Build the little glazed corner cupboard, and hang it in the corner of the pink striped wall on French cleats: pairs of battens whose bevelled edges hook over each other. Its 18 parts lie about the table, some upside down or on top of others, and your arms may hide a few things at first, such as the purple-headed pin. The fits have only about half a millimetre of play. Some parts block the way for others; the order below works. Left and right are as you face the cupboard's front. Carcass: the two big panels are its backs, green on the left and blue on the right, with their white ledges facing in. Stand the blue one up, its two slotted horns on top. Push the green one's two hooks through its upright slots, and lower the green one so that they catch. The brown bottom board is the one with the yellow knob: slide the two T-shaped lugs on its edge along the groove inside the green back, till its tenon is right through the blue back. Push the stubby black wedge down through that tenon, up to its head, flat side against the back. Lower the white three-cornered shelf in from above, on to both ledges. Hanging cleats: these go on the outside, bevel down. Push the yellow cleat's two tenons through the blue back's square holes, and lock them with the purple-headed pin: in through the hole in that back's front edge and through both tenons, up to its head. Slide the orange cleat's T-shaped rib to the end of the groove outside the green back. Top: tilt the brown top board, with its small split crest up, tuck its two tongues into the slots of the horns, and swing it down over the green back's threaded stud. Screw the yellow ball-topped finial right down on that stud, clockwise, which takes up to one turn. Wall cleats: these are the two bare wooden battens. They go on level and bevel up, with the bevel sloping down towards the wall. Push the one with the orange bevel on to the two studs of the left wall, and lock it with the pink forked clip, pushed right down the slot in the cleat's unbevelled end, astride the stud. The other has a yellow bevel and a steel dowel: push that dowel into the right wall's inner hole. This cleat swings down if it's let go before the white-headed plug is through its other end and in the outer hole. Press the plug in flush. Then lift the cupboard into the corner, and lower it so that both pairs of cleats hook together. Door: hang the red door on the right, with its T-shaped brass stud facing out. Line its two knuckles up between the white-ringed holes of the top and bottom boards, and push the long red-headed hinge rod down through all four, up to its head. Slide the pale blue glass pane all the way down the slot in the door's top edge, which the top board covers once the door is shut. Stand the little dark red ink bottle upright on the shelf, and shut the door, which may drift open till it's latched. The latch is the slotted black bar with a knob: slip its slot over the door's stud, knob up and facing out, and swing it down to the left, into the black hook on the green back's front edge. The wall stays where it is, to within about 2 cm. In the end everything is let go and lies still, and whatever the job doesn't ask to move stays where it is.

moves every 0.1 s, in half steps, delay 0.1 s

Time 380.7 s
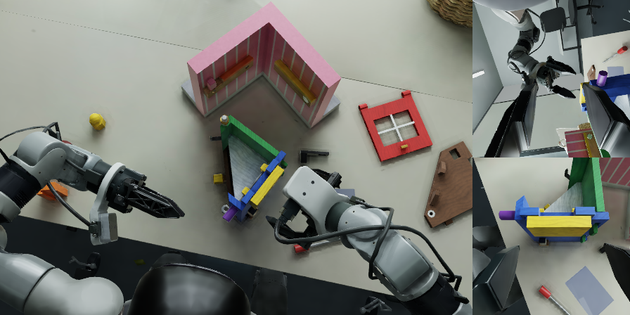C575 R518694286443570542559501580082e568663233 L480685275590505457503598518043e415664267

L504514494511502500500e497518497
L504514494511502500500e499520496
L502516495513502500500e495522493
L503516497515500501500e497524491
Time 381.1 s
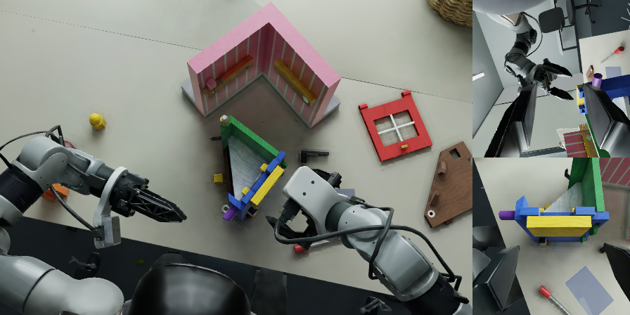C575 R518694286443570542559501580082e568663233 L480687274590506457504598521043e415667266

L502518499517498500500e495526487
L499516503517494500500e494526483
L498518507520492502500e493526479
L495518510520488503500e491526475
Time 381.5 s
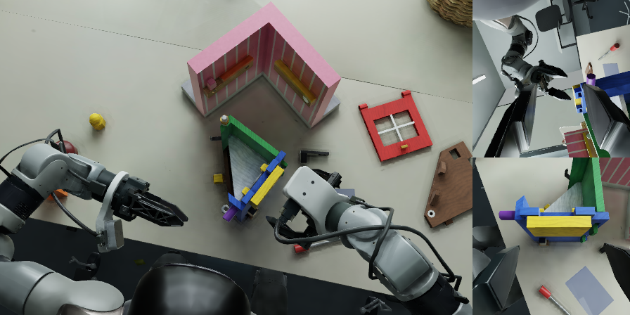C575 R518694286443570542559501580082e568663233 L480691274591508460504596527043e414672263

L492518513520484503500e492526471
L485520518521480505500e490526465
L481520524524478508500e491524463
L476522528525474510500e490520459
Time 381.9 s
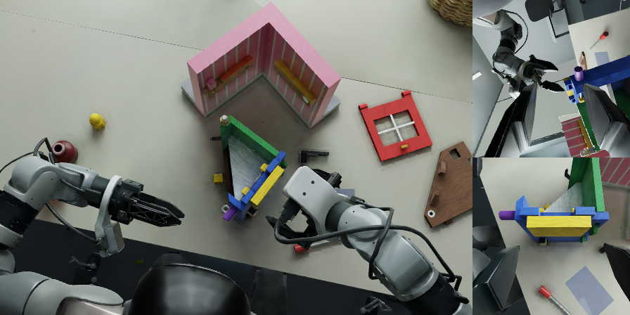C575 R518694286443570542559501580082e568663233 L479694276595512471499593536043e412677257

L468524530524470515500e490516455
L459526534521468518500e489514451
L451524534523464522500e490510448
L440528534519462525500e491504446
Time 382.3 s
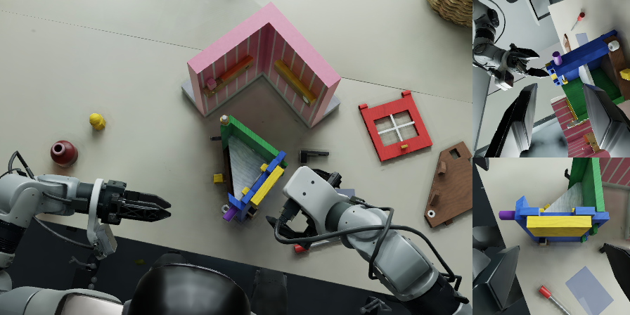C575 R518694286443570542559501580082e568663233 L473699280597521491485589543043e410680249

L431526533519460529500e493500443
L422526532518460534500e495496444
L414524526517460536500e496490442
L405522521516460539500e497484444
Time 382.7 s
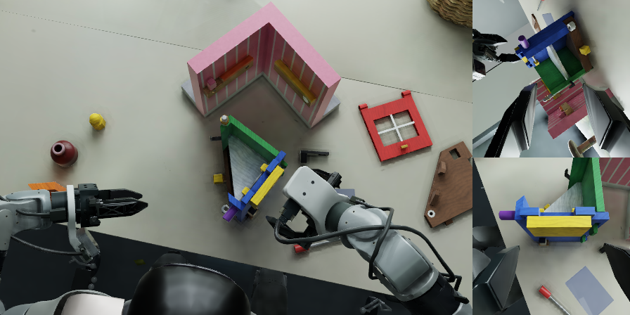C575 R518694286443570542559501580082e568663233 L461704285592536516460581543043e409680239

L400518516513462542500e500480445
L396514511512462545500e501478449
L393510504510464545500e502474451
L393504497508466546500e504472452
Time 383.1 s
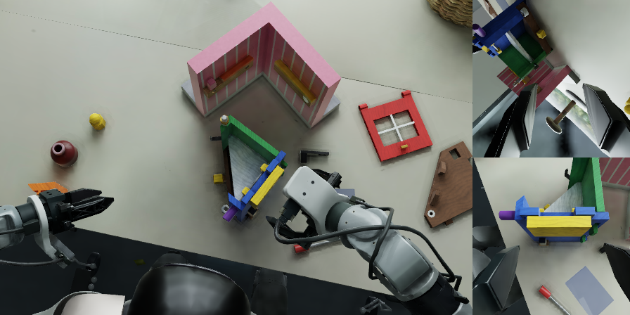C575 R518694286443570542559501580082e568663233 L442707287572556541431564534043e409676228

L394498495505468545500e506470458
L399492491505470545500e506470462
L406490487502472542500e509470465
L414488484501476540500e508472469
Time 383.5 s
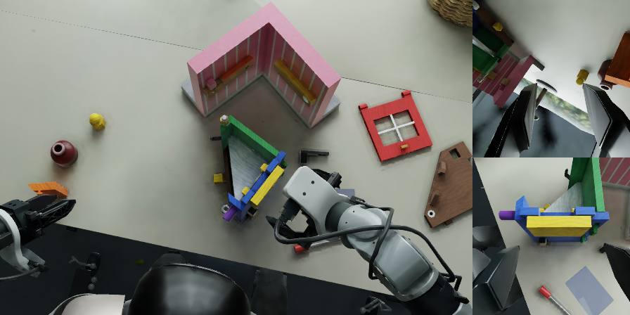C575 R518694286443570542559501580082e568663233 L427706286552568552415547523043e410672222

L422486483500480536500e508474474
L433486484501482532500e507476478
L443486484499486528500e507480483
L456490488499490522500e506484487
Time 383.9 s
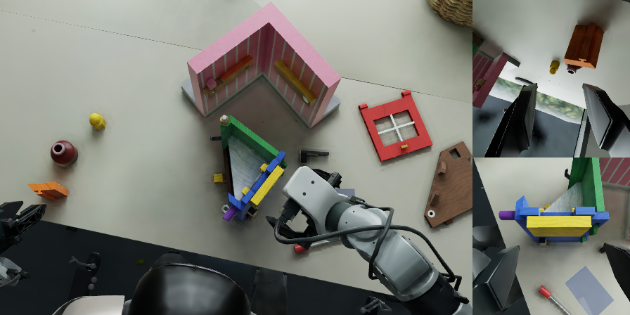C575 R518694286443570542559501580082e568663233 L415703283532575558405530512043e411668217

L467494490497492516500e504488492
L478500493497494510500e502492495
L485502495498496507500
L489506493498498505500
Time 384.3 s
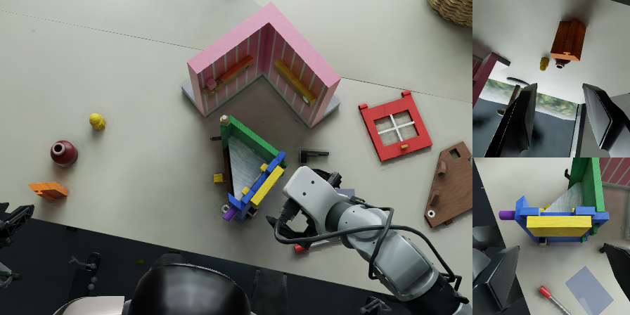C575 R518694286443570542559501580082e568663233 L412702283526576559404525510043e411666216

L489504493498498505500
L491506493496498506500
L492504494
L495502498
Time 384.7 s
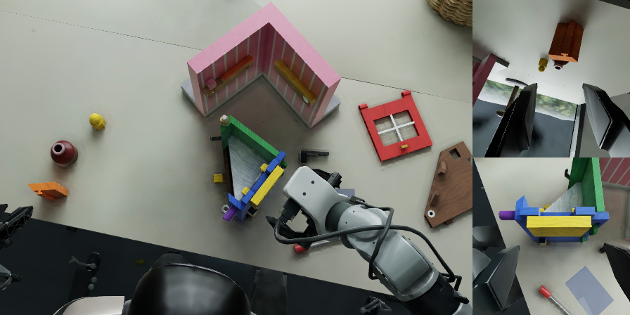C575 R518694286443570542559501580082e568663233 L412702282525577559403524510043e412666216

hold
hold
L504520505494494508500
L510540509491488516500
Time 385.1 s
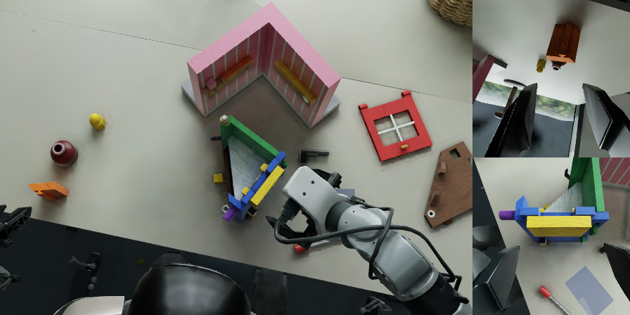C575 R518694286443570542559501580082e568663233 L411703282522578559403521508043e411666216

L517536505491492512500
L520538502491492510500
L514538504491490512500
L519538506491490510500
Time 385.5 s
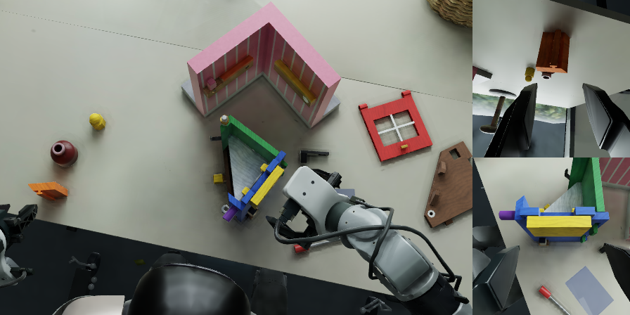C575 R518694286443570542559501580082e568663233 L411708283510582556401511501043e411669218

L516526503493494505500e496498508
L514520504495496504500
L512520504495496504500
L513520506495496504500
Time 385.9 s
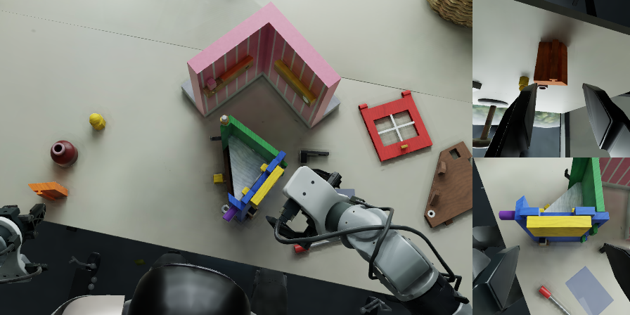C575 R518694286443570542559501580082e568663233 L412713284502585553400505495043e410670219

L512520504497496503500
L512518504497496503500
L514518504497496503500
L514516504
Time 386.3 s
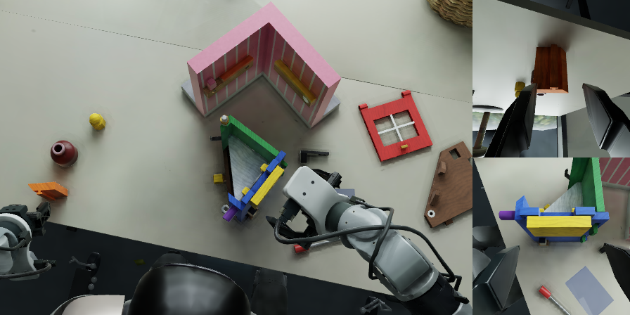C575 R518694286443570542559501580082e568663233 L413716285496586552400500492043e410670220

L511510502
L509504501
L507502502
L507502502
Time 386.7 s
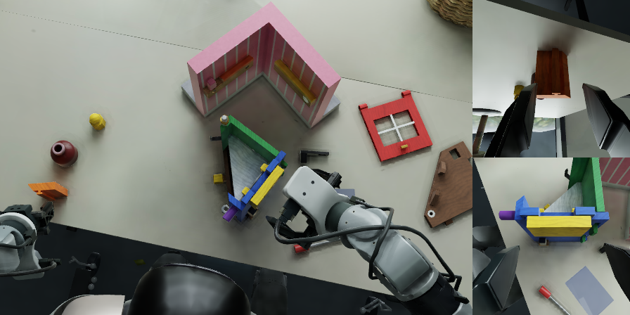C575 R518694286443570542559501580082e568663233 L413717285495586551400500491043e410671221

L507502502
L506500500
L504500501
hold
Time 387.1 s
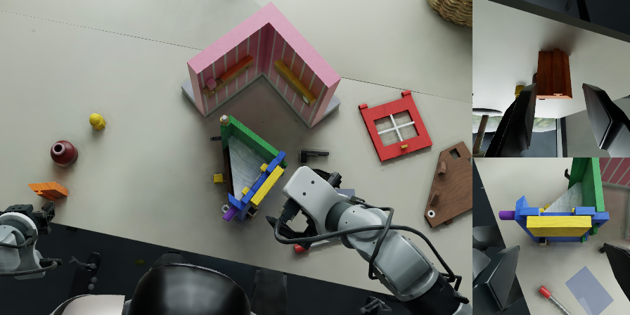C575 R518694286443570542559501580082e568663233 L414717285496586551400501492043e410671221

hold
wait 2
L501514508
L499524515503498501500
L496526512
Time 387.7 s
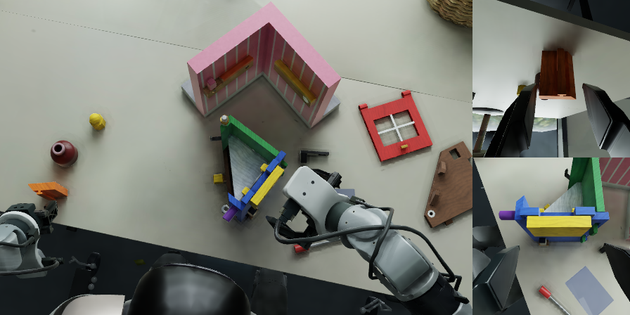C575 R518694286443570542559501580082e568663233 L416719287498586552400503492043e410672222

L493526509
L492522507
L494520506
L494516506
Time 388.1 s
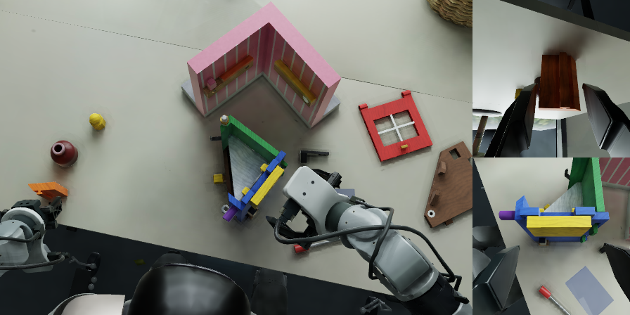C575 R518694286443570542559501580082e568663233 L415722288497585552400502491043e409674224

L494516508501498502500
L495512504
L495512504
L496512506
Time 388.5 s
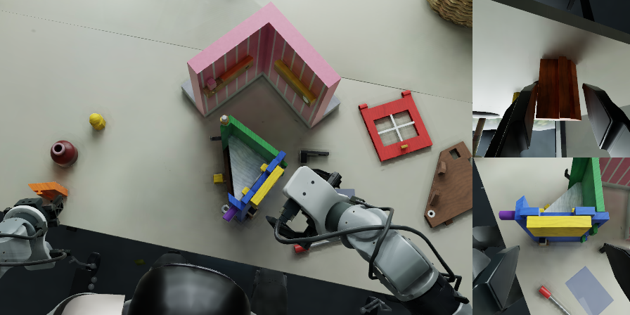C575 R518694286443570542559501580082e568663233 L415725289496586552401502490043e409675225

L496510506
L497504503
L496500501
hold
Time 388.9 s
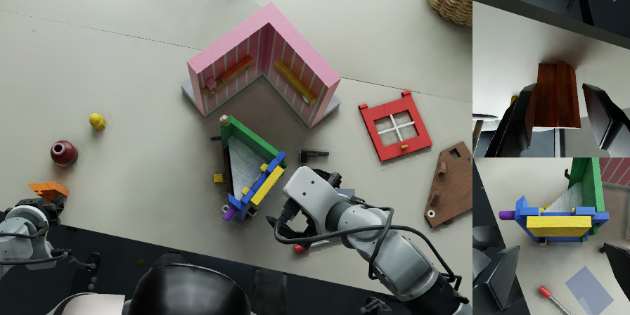C575 R518694286443570542559501580082e568663233 L414726289496586551401501490043e409676225

hold
L496500501501502502460
L498500501501502502460
L498500501501500502470
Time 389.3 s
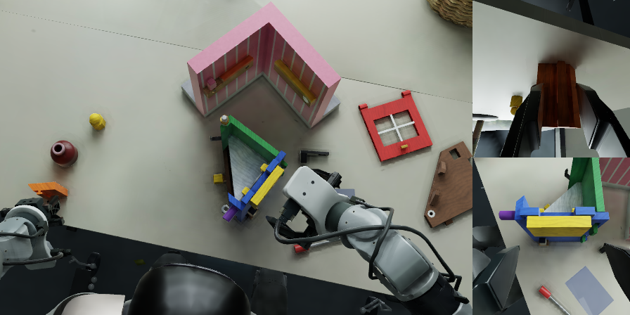C575 R518694286443570542559501580082e568663233 L414726289496586551401501490019e409676225

L500500500501500502490
hold
hold
hold
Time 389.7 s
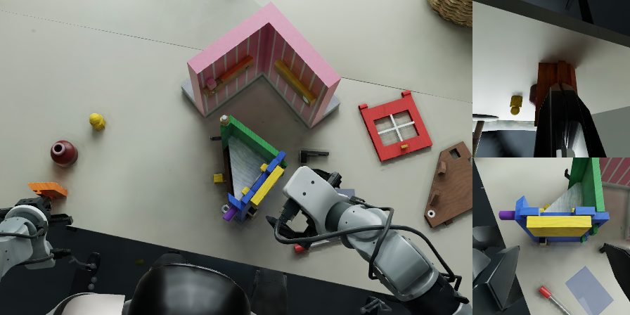C575 R518694286443570542559501580082e568663233 L414726290495586551400500490000e409676225

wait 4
L500500500500500500540
L500500500500500500540
L500500500500500500532
L500498500500500500513
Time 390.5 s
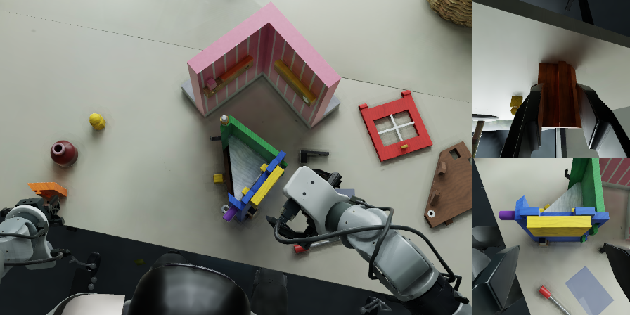C575 R518694286443570542559501580082e568663233 L414726289495586552400500490039e409676225

hold
hold
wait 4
L500490494
L502478487
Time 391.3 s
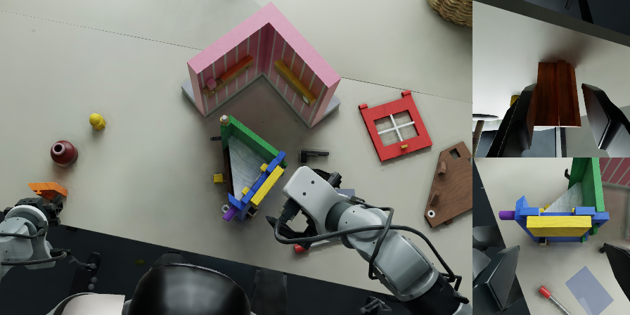C575 R518694286443570542559501580082e568663233 L414726290495585552400500490041e409675225

L502470480
L505468479
L503466480
L503466480
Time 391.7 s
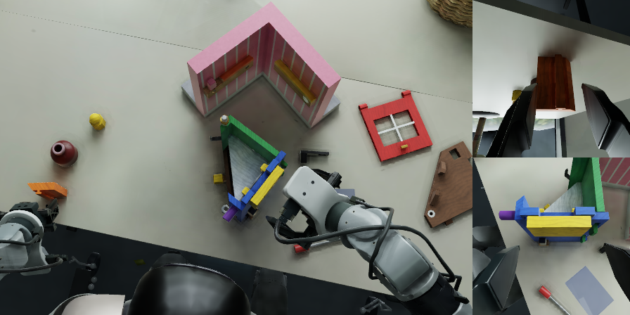C575 R518694286443570542559501580082e568663233 L414720286494585552400499491041e410673222

L504478486
L502490495
hold
hold
